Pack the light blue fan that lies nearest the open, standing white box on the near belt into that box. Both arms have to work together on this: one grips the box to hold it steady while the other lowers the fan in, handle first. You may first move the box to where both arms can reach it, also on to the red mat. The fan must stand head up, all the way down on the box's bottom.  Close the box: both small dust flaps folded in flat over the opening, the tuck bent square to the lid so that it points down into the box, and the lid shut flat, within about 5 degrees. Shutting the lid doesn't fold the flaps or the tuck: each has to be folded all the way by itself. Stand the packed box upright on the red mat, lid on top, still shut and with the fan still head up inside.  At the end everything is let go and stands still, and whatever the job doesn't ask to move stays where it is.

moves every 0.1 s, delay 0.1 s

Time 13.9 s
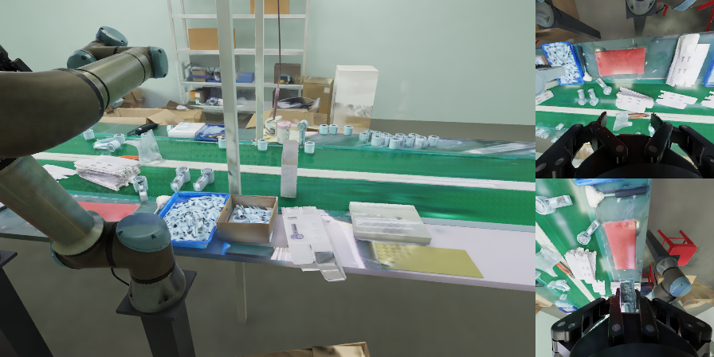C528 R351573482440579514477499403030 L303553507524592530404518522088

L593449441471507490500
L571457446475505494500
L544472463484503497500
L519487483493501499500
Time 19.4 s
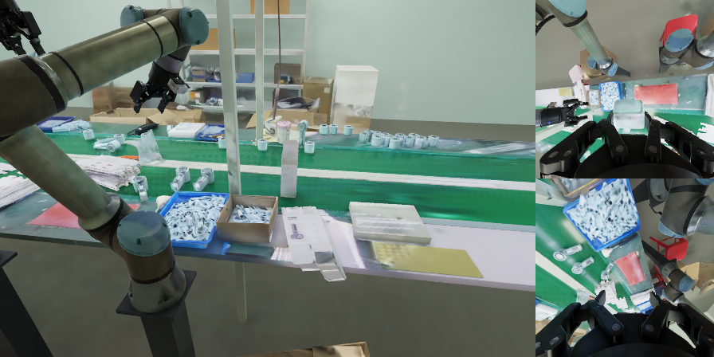C528 R411567485447584514445478419087 L334524482536593491410538522061

R595511477483523506500
R587508469484522507500
R576505464486520508500
R564503462489518508500
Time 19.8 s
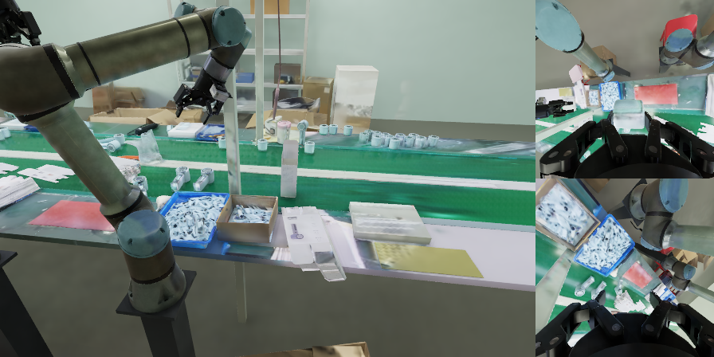C528 R445571477444582512427459445087 L334524482536593491410538522061

R550501465491514508500
R536500472494511506500
R521500482496506504500
R509500491499503501500
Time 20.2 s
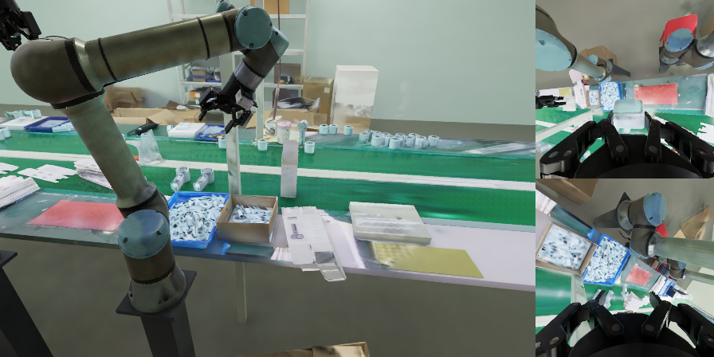C528 R462571465439578514423447464087 L334524482536593491410538522061

R502499498
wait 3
R503499501
R511498505502497500500
R523497512504495501500
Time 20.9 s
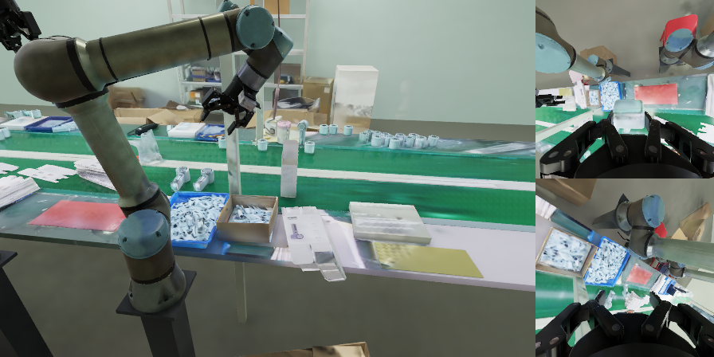C528 R464571464439578514423446465087 L334524482536593491410538522061

R535497519506491501500
R545498525508490502500
R554502531510487502500
R563508537512486503500
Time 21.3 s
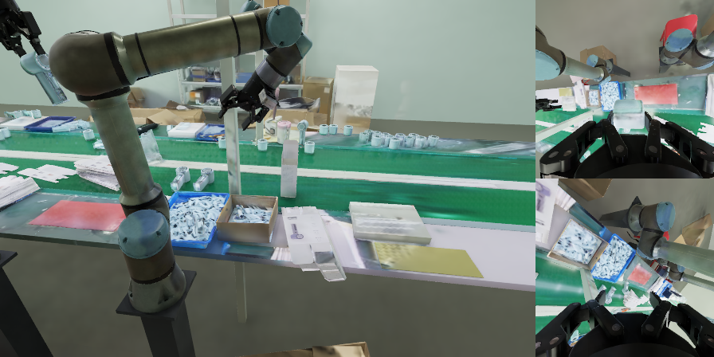C528 R477570471436576514429449452087 L334524482536593491410538522061

R568516542513484502500
R571525547514483503500
R571535551515483503500
R570546553516483503500
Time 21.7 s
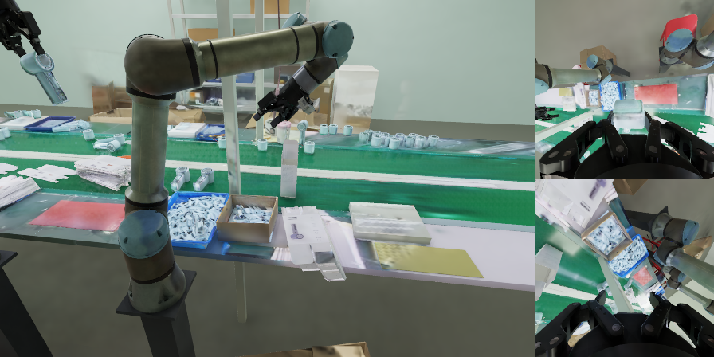C528 R503577486432572513442457431087 L334524482536593491410538522061

R566556554517483503500
R561564554517483503500
R554572553516483503500
R545576549515484503500
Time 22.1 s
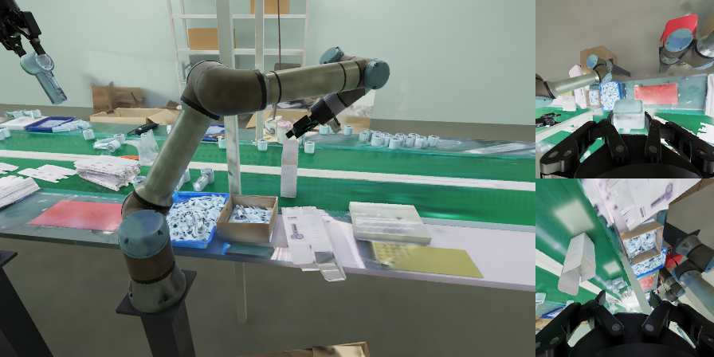C528 R527597506426567512460472413087 L334524482536593491410538522061

R536579545515486503500
R527577540514487503500
R520573535513489503500
R514566529511490503500
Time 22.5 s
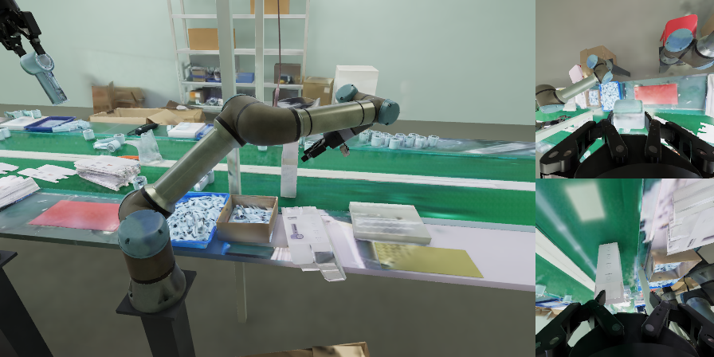C528 R540625522422562511478489403087 L334524482536593491410538522061

R508555522509492502500
R504542516507494501500
R502526510504496501500
R501512504
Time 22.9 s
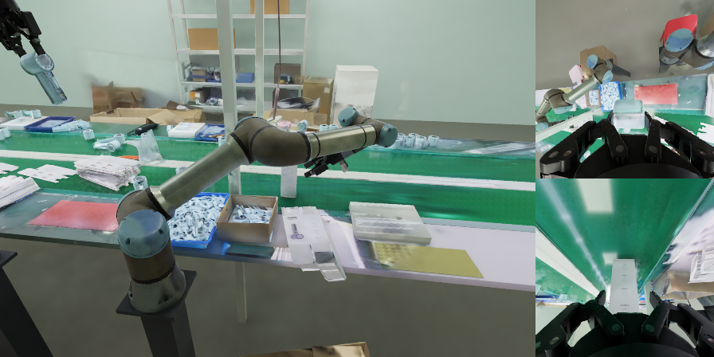C528 R543643530420559510487499401087 L334524482536593491410538522061

R500504501
hold
hold
hold
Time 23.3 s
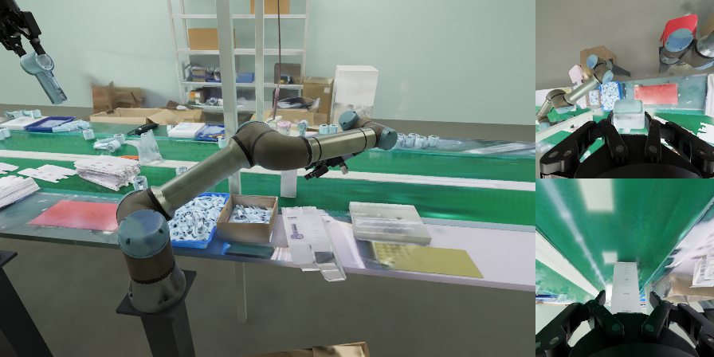C528 R543645531420559509488500401087 L334524482536593491410538522061

R498504501
R492511504500501500500
R483519507500502500500
R475524508500503500500
R470526506500503500500
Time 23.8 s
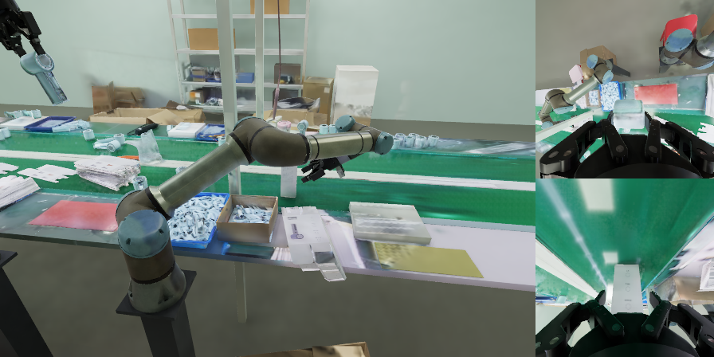C528 R539651532420558510487500401087 L334524482537593491410538522061

R471523504
R479514502500502499500
R490506501
R498500500
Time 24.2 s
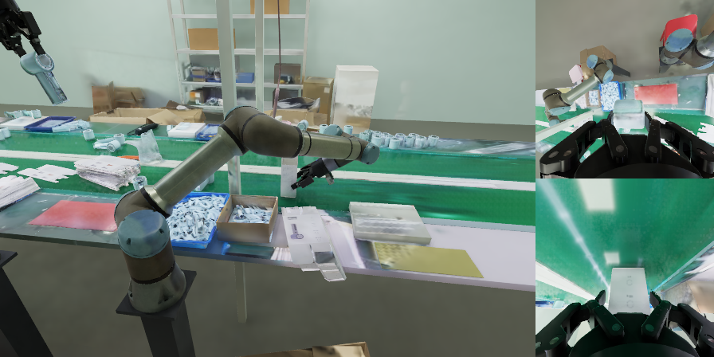C528 R530659533420559512484499401087 L334524482537593491410538522061

hold
hold
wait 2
R500499500500500500461
R500499500500500500461
